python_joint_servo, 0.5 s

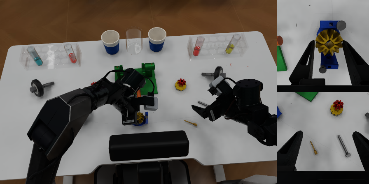R joints 14 78 -34 -6 15 -14, 287 -219 140, 63 44 -64, 57 -82 0, 85. L joints -44 125 -92 42 -14 48, 277 11 53, -1 -33 -94, -100 6 -1, 45. Camera -31 16 819, 47 -2 -88, -7 -100 -1
right.servo_j([0.250, 1.362, -0.592, -0.104, 0.267, -0.246])
right.gripper.move(0.085)
left.servo_j([-0.773, 2.176, -1.614, 0.732, -0.241, 0.837])
left.gripper.move(0.045)

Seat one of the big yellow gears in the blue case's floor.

right.gripper.move(0.087)
left.servo_j([-0.771, 2.193, -1.577, 0.686, -0.240, 0.838])
left.gripper.move(0.000)
